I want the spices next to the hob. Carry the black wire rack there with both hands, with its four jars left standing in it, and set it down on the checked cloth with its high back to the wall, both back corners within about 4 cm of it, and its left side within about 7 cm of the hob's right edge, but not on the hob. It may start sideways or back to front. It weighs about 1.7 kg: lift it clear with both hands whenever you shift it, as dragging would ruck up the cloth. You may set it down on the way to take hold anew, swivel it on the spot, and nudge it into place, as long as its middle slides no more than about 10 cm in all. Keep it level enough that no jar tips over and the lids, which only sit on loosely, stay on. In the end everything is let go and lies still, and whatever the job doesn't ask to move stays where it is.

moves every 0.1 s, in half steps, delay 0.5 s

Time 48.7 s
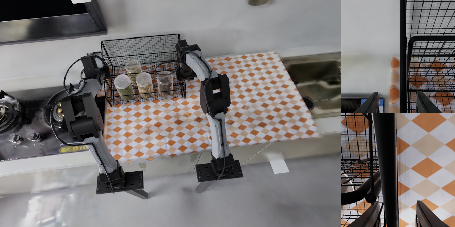C561 R515699412497598520599500512035 L406686425488555583599500514035

R498496504 L502504500
R498496502
R498496502
hold
hold
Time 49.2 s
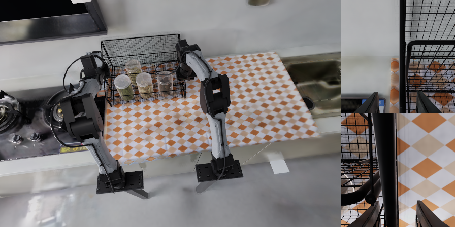C561 R515699412497598520599500512035 L406684425488554583599500514035

hold
hold
hold
R497492506 L495498505
R492484513 L493494511
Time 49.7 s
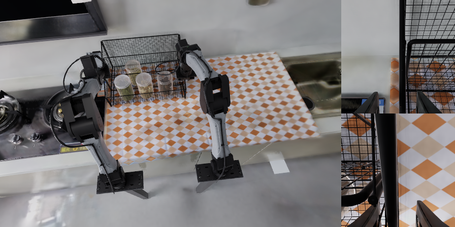C561 R515699412497598521599500512035 L406685424488554583599500514035

R495466505 L494482497
R499468488492502497500 L496468481
R506472468485500494500 L498448466
R509468461483500494500 L502426450
R507466455483500494500 L505414444
R506470450481500494500 L501418442
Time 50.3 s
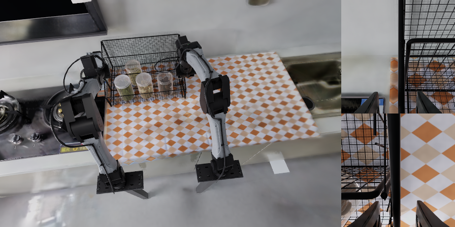C561 R514693415495597526599502512035 L406685424488555583599500514035

R506482434479500493500 L500438436
R507488422481498494500 L498456429
R507504424481498494500 L497476439494502499500
R505490438488498497500 L497484455494502499500
